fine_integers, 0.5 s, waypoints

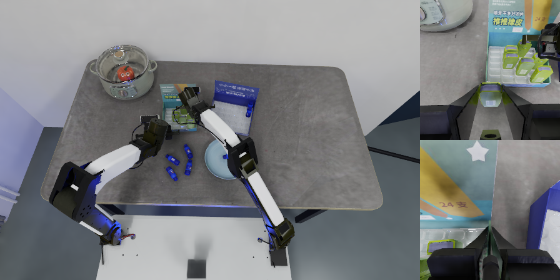R 568 22 51, 67 2 -74, 4 -100 1, 2. L 408 159 108, 75 3 -66, 8 -100 5, 31. Camera -106 -33 981, 47 -1 -88, 2 -100 2
56787,2239,5145,-29300,-591,-11229,191,40783,15936,10834,28501,1489,12923,3127

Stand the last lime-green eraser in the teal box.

56786,2246,5522,-29229,-526,-11222,0,45483,14776,10134,27569,726,15516,1838
